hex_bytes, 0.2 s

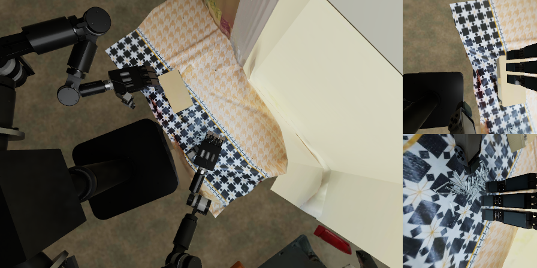R 21 1167 2, 2 100 5, -87 4 -50, 34, tips -111 -64 132, -108 -109 127, -78 -122 130, -55 -140 123. L -301 1039 225, -31 92 -22, 43 34 83, 114, tips -113 42 144, -161 173 125, -135 195 125, -108 213 118. Camera 1200, 0 100 4, 100 0 0

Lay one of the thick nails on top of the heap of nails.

7FA7FF7FF800800800B62800800800800800800800800800800800800800800800800800800000800800800800800800800800800800800800
